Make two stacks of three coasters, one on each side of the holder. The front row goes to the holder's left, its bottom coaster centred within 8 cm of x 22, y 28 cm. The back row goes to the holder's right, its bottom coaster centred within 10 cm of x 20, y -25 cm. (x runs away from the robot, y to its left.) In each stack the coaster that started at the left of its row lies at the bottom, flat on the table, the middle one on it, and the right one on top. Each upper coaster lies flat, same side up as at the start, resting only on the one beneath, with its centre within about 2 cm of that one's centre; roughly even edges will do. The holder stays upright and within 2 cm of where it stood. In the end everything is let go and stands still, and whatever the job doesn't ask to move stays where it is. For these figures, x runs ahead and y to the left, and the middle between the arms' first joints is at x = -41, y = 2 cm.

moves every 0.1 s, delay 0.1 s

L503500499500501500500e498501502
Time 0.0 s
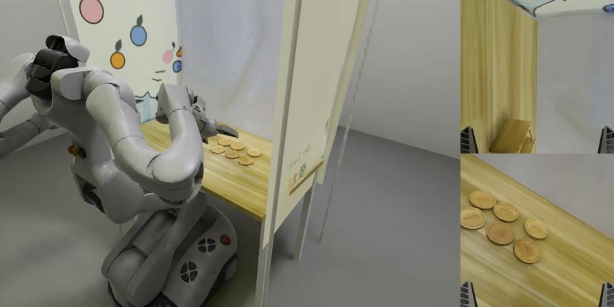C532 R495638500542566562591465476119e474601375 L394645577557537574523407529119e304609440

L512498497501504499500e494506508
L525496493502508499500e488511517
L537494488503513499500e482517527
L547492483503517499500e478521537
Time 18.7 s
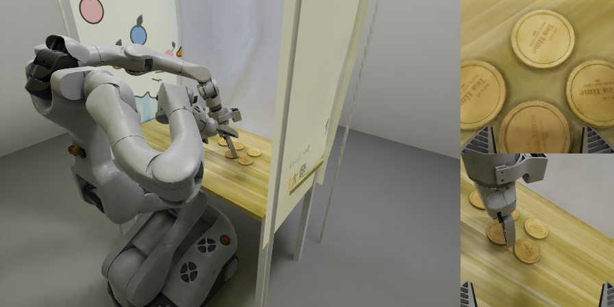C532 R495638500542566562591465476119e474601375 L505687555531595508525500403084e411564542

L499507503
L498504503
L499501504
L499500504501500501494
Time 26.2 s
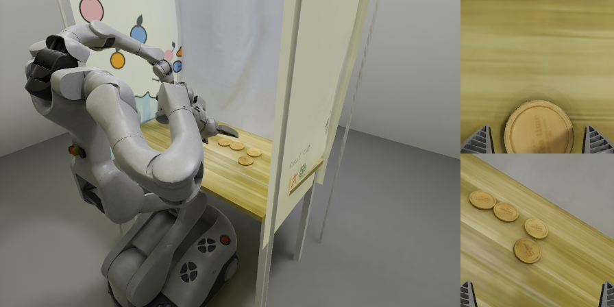C532 R495638500542566562591465476119e474601375 L435681634518595525579501439088e368548573

L501465501
L502464501
L503463501
L502463501
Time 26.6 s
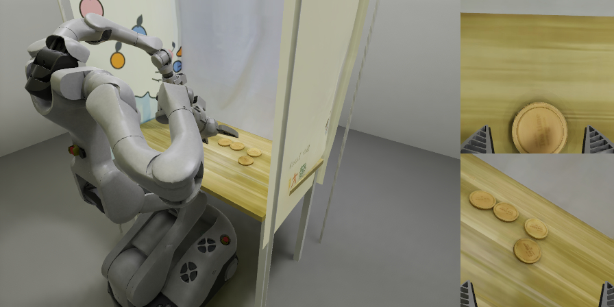C532 R495638500542566562591465476119e474601375 L435668634518595525579501439088e365541572

L502476501
L502490501
L501497500
L501498500
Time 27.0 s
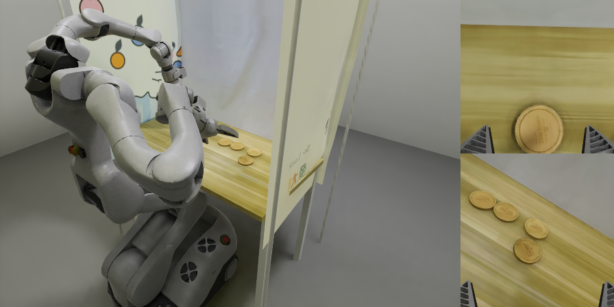C532 R495638500542566562591465476119e474601375 L435661634519595526579501439088e364537571

L501498500
L501498500
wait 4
L511501496501502500500e505501499
L540504484505507499500e519503495
L577510463509514499500e537506489
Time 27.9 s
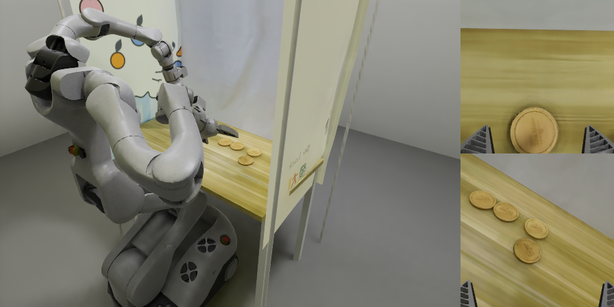C532 R495638500542566562591465476119e474601375 L439660632520594526578501437088e367537570

L609515433511521497500e552511482
L625521398511526494500e560516475
L575517428506516496500e537512483
L571516410504516495500e536514479
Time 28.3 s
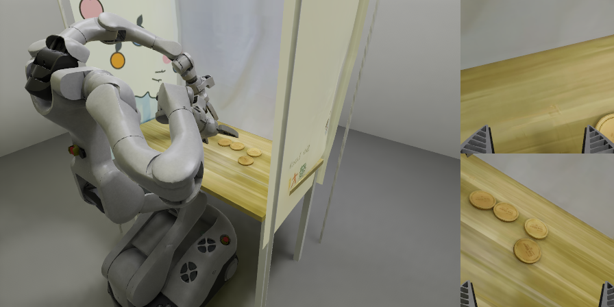C532 R495638500542566562591465476119e474601375 L480664605534589532559506420088e384541563

L588512374504521491500e544518470
L561512397501516494500e532513477
L542510404499513494500e526513479
L543503397499513492500e525513477
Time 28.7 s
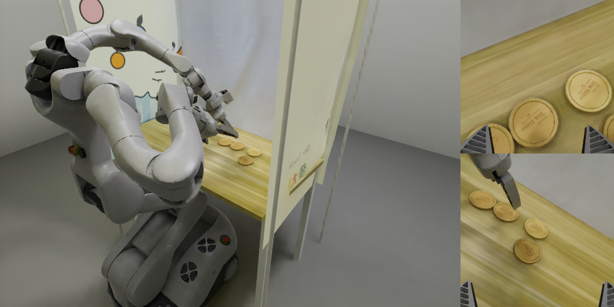C532 R495638500542566562591465476119e474601375 L507667567548584526541504409088e397545554

L532504407498512494500e520511480
L511504460500506497500e509506491
L503502492
hold
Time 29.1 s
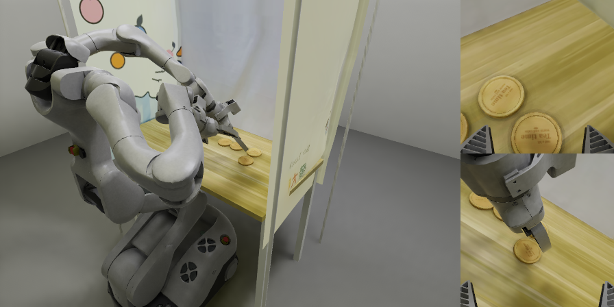C532 R495638500542566562591465476119e474601375 L516668540556581518531500405088e403548549

L501501502
L501501502
hold
hold
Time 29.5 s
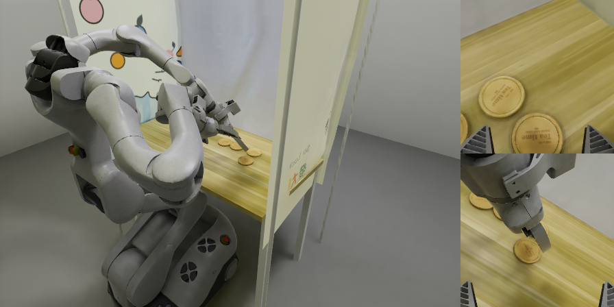C532 R495638500542566562591465476119e474601375 L516668540557580518530500405088e404549549

hold
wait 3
L508509503
L516518506
L513525503
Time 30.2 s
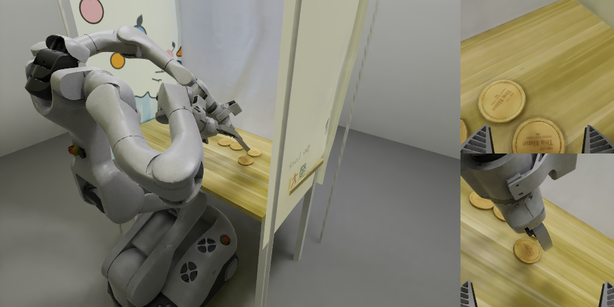C532 R495638500542566562591465476119e474601375 L519670542557580519530500405088e405551548

L508528500
L503527498
L499525498
L499521498
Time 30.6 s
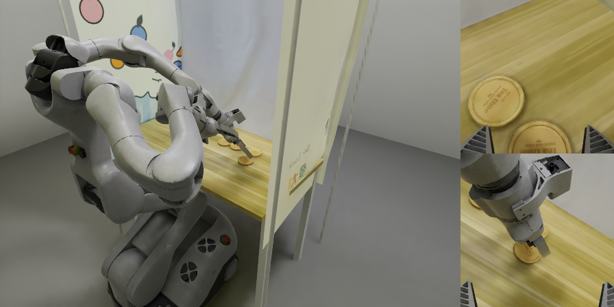C532 R495638500542566562591465476119e474601375 L522680543557580519530501405088e409558544

L500518498
L500514498
L500512499
L500509500e499511503
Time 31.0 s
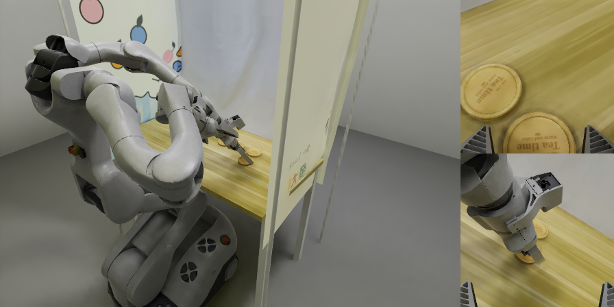C532 R495638500542566562591465476119e474601375 L522686542557580519530501405088e410563543

L500507499e498511504
L497505500499499501495
L498501501499499501495
L499499501500499501491
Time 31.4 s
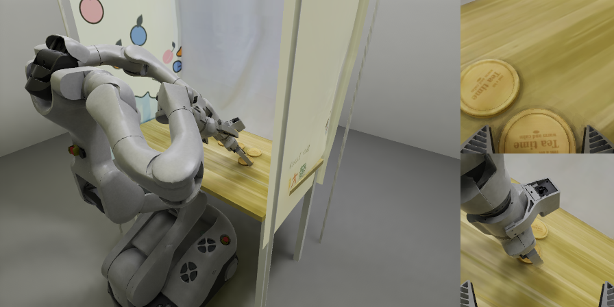C532 R495638500542566562591465476119e474601375 L522689542557580518530500405086e410566544

L499500500500500501495
hold
hold
hold
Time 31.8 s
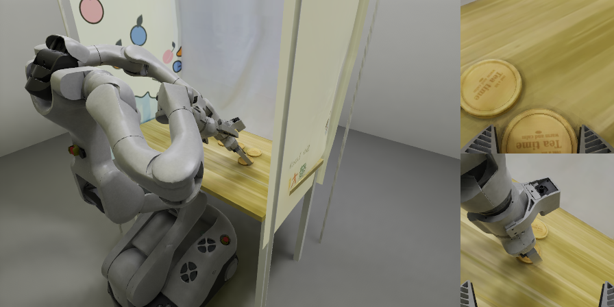C532 R495638500542566562591465476119e474601375 L522689543557580519530501405079e410566543

hold
L500499500500500500480
L500499500500500500480
L500499500500500500486
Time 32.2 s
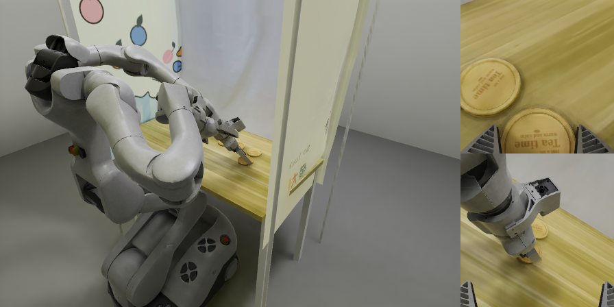C532 R495638500542566562591465476119e474601375 L522689542556581518530501405073e410566543

L500499500500500500486
L500500500500500500486
L500497500
L500493500
L500486501
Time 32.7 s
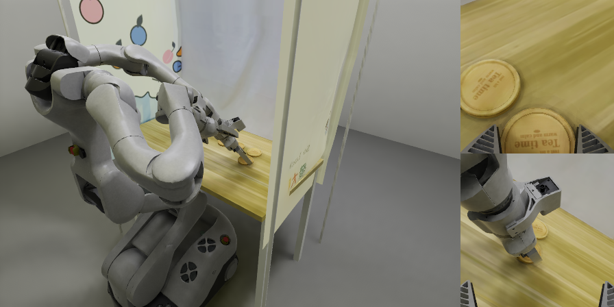C532 R495638500542566562591465476119e474601375 L522688542556581518530500405073e409565544

L500480501
L500473502e493485509
L500469502e492483510
L499467504
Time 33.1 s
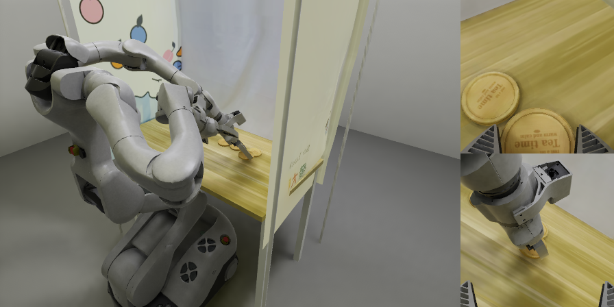C532 R495638500542566562591465476119e474601375 L522679541556581518530500405073e408560546

L499465503
L500478503
L500492503
hold
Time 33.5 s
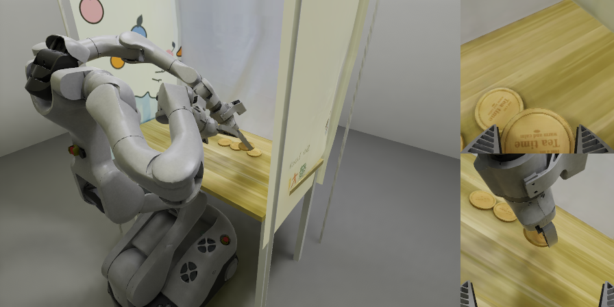C532 R495638500542566562591465476119e474601375 L522669542557580518530500405073e405554548

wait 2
L496500510500498500490e497498503
L485499535502493499490e490492511
L469497570504487499490e480485520
L451492598505480499490e470477527
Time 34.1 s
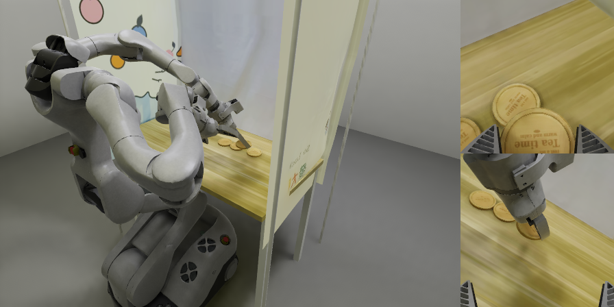C532 R495638500542566562591465476119e474601375 L517669551555580523536502407073e402551551

L430487616504474498490e459471530
L409483619503470498490e450467531
L392481613502466497490e442467529
L383483593500465497490e439470524
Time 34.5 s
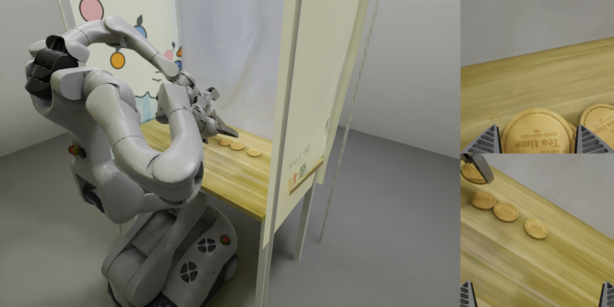C532 R495638500542566562591465476119e474601375 L484668595542579545568506427073e386542562

L385487568497467496490e440475518
L398490545497471496490e446481512
L420493526497477497490e457487507
L454495511498486498490e473493503
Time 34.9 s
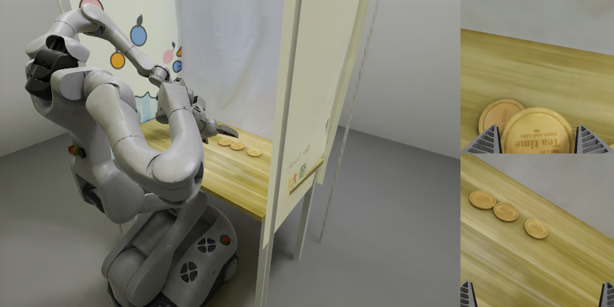C532 R495638500542566562591465476119e474601375 L440665619521580556592502462073e366533569

L482496505499494498490e488497501
L496499502
hold
hold
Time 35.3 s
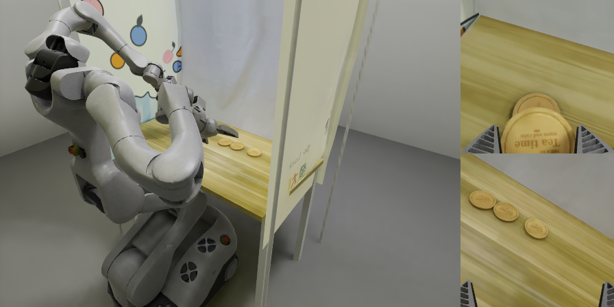C532 R495638500542566562591465476119e474601375 L432664621518581556595500470073e360532569

hold
L503509512
L506518523
L506524526
L508524524
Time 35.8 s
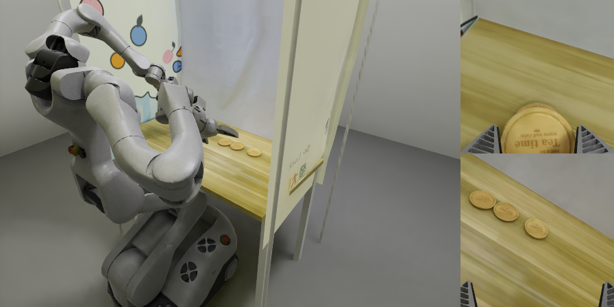C532 R495638500542566562591465476119e474601375 L433668627518580557596499471073e362535570

L507523519
L505523515
L503522507
L501521501
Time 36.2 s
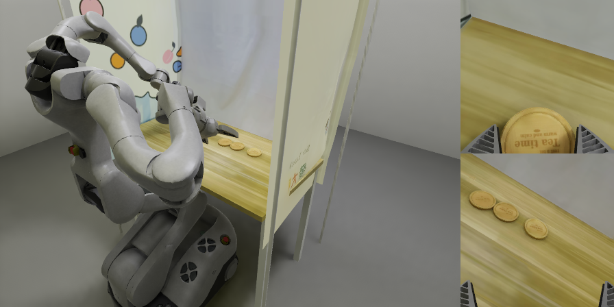C532 R495638500542566562591465476119e474601375 L435676635518580557596500471073e367542572

L501518499e501517505
L502514500e500516505
L498512500
L500507501
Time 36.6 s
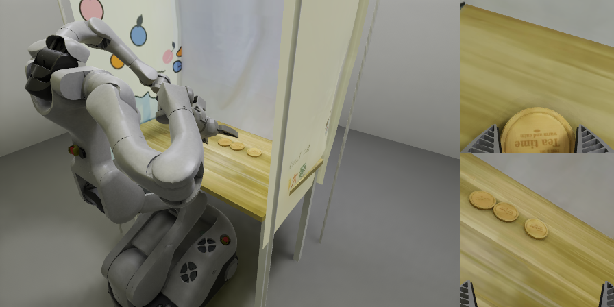C532 R495638500542566562591465476119e474601375 L436682635518581556596500471073e368547573

L502502502501501500517
L502501501501501500517
L502497500501501500514
L501493500
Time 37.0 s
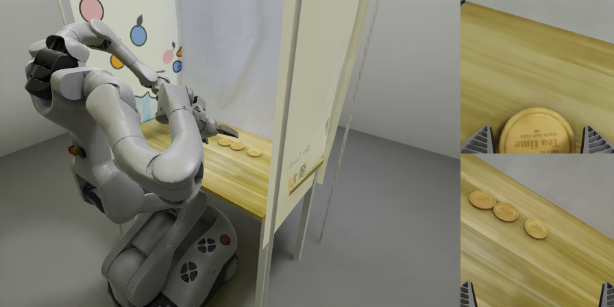C532 R495638500542566562591465476119e474601375 L436683635517581556596500471087e368548573

L499486499
L497482498
L496476495501500501527
L494471494501500501527
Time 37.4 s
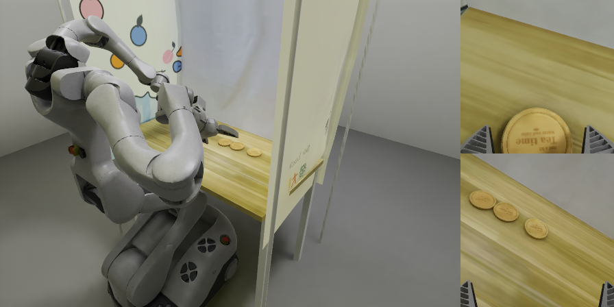C532 R495638500542566562591465476119e474601375 L435678633518581557596500471094e365544573

L493469492500500500516
L492468492
L495480496
L499492499
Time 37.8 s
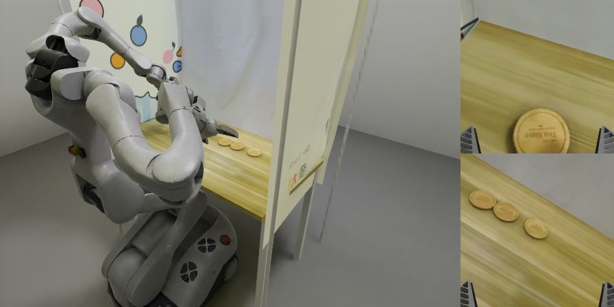C532 R495638500542566562591465476119e474601375 L433667630517580557596500470114e360536571

hold
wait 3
R500501502e500501501
R502502507501499502500e501505504
R505503514503499505500e502510507
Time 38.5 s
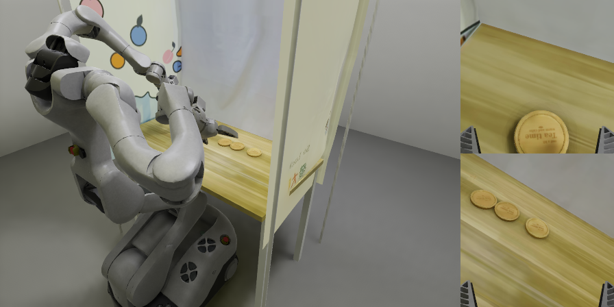C532 R495638500541567562591466477119e474602376 L432666630517580557596500471114e359535571

R507505520504498507500e504514511
R509506526504497508500e507517516
R510507531504497509500e510519522
R510506535505496510500e512520526
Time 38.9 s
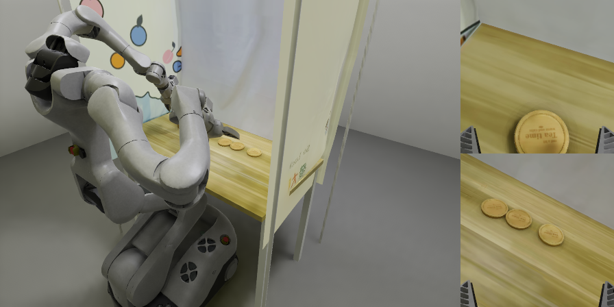C532 R496643509531569566595478479119e476608381 L432666630517580557596500471114e359535571

R509506538505494511500e513519529
R508508540504493512500e516518534
R506508540502492512500e518515538
R505507539502492512500e520512540
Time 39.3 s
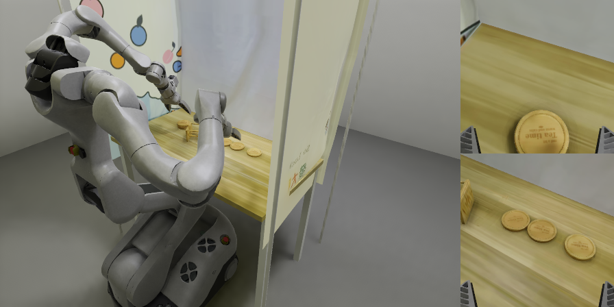C532 R497650523511570570599496488119e481615392 L432666630517580557596500471114e359535571

R504506538501492511500e519508540
R501507534499491511500e520504541
R502504530498491510500e521499541
R502503525497492509500e519496538
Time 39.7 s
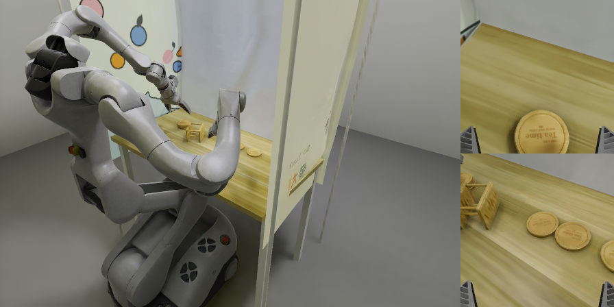C532 R495657536489572569599514501119e488619408 L432666630517580557596500471114e359535571

R503501521496493508500e518493535
R504500516496494507500e517490532
R506498512496495506500e514489527
R505498508496496505500e512489524
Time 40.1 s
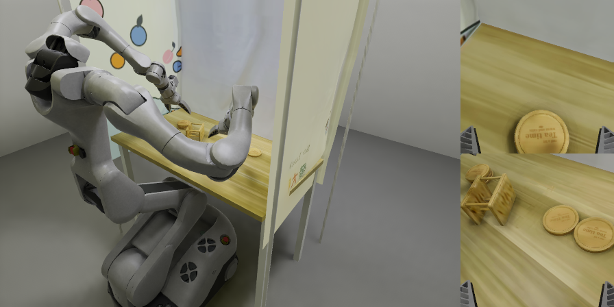C532 R494661542473574561596527510119e494616421 L432666630517580557596500471114e359535571

R506496507497497504500e510490519
R505496505498498502500e507492514
R504496503499499501500e505494509
R502497501e502497504
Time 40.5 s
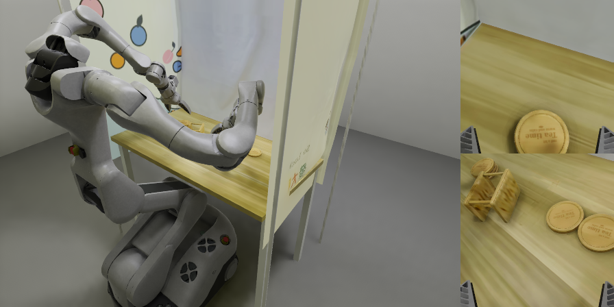C532 R495661544467576556594532512119e497613427 L432666630517580557596500471114e359535571

hold
hold
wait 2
R500501503e500501505
R500505513500500501500e499503513
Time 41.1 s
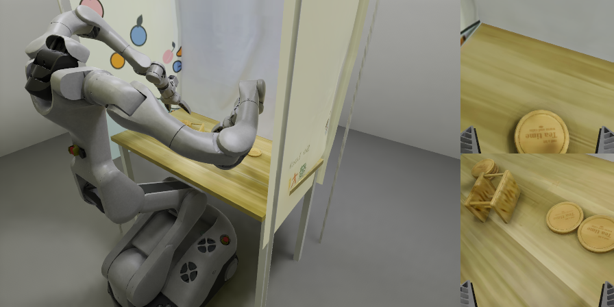C532 R496661544467576556594532512119e498613429 L432666630517580557596500471114e359535571

R499510526501499502500e498505523
R499511539502498502500e497506534
R495514548501496501500e495504545
R489516553500493499500e494500552
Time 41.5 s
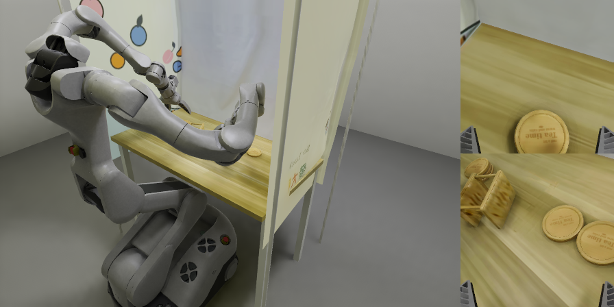C532 R496668554464576554593534513119e496615439 L432666630517580557596500471114e359535571

R486516554499490496500e492495557
R486515551498488493500e489489559
R488514546497486489500e487483558
R493510539495485485500e486478555
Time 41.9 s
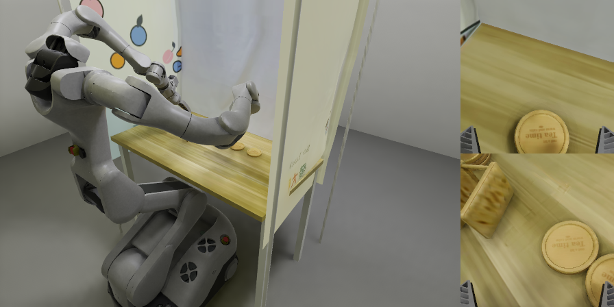C532 R491680571463582544593528525119e493613460 L432666630517580557596500471114e359535571

R501504532494485483500e485475551
R508497526495487483500e485475543
R513492519495489484500e487477533
R513491513496491487500e490481525
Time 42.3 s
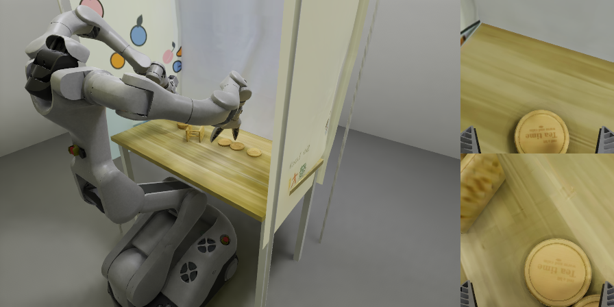C532 R494684581477593529591509541119e487605478 L432666630517580557596500471114e359535571

R508491510498495492500e494488515
R503494506500498497500e497495506
R500497502
hold
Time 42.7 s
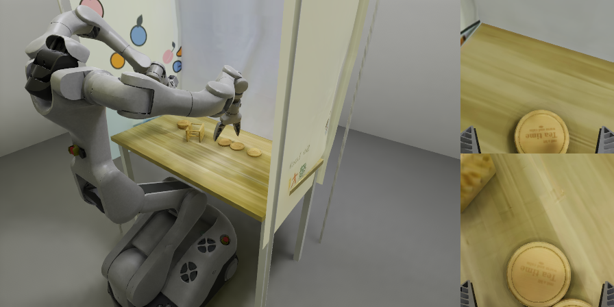C532 R497682583485596525589501546119e484600484 L432666630517580557596500471114e359535571

hold
hold
hold
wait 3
R498505504500500500471
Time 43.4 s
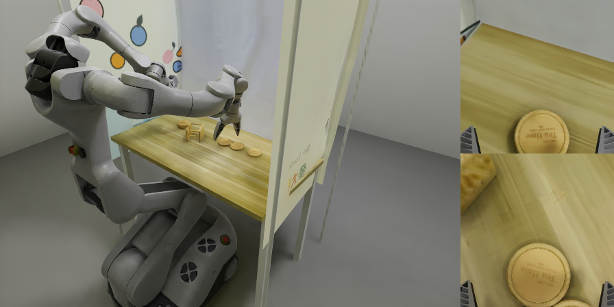C532 R497682584485595526589501547119e484600484 L432666630517580557596500471114e359535571

R497509508500500500471
R496509509500500500488
R497510508
R498512507
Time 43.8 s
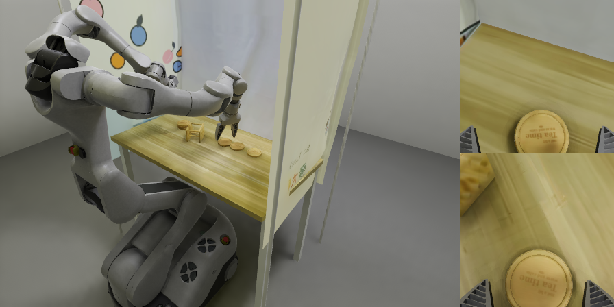C532 R496684586484595526589502546088e481601486 L432666630517581557596500471114e359535571

R499512504
R499511501
R500510500
R501508500
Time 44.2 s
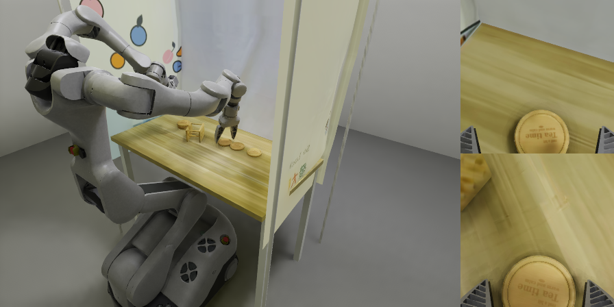C532 R495688587484595526589502546088e479602488 L432666630517581557596500471114e359535571

R501504500500500499495e502497500
R501501500500500499495e504496499
R504497502500500499491
R503498501500500499495
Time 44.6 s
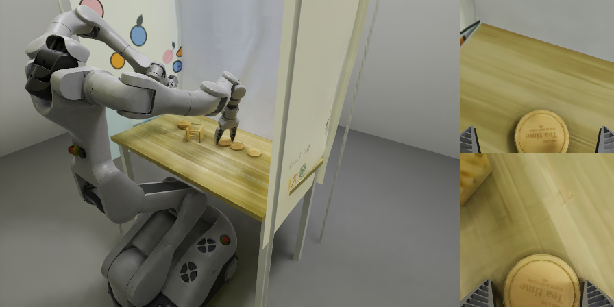C532 R495690587485596525588502547082e479602488 L432666630517581557596500471114e359535571

R501498501
hold
hold
hold
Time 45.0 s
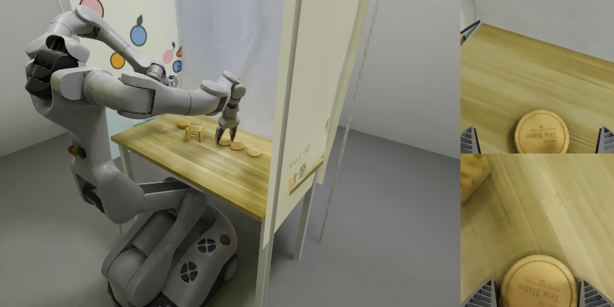C532 R495689587485596525588501547078e479601488 L432666630517581557596500471114e359535571

R500501500500500500481
R500501500500500500481
R500500500500500500487
R500500500500500500487
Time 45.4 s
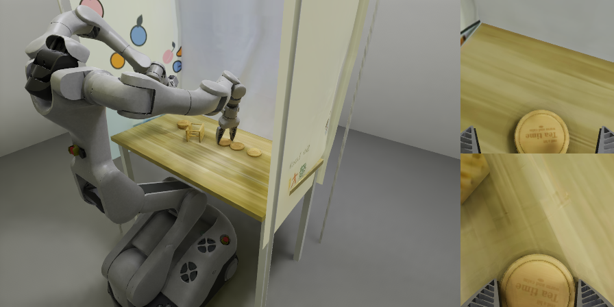C532 R495689587485596525588502547072e479601488 L432666630517581557596500471114e359535571

R500500500500500500487
R500497500
R500493500
R500488500
R499485500
R499489500
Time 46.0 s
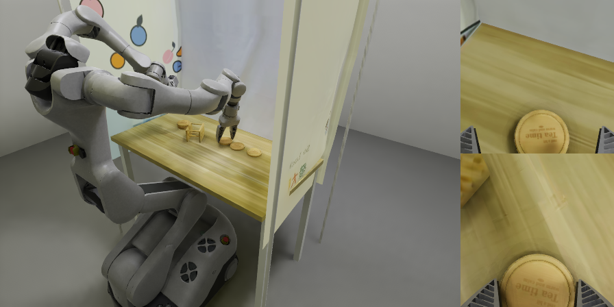C532 R496687587485596526588501547072e480600488 L432666630517581557596500471114e359535571

R499489499
R498487499
R498484500
R499488500
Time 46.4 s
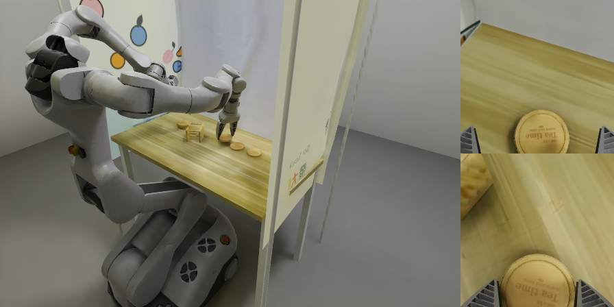C532 R496682587485596526588501547072e482598488 L432666630517581557596500471114e359535571

R499494499
R498498499
R498499499
R498500499
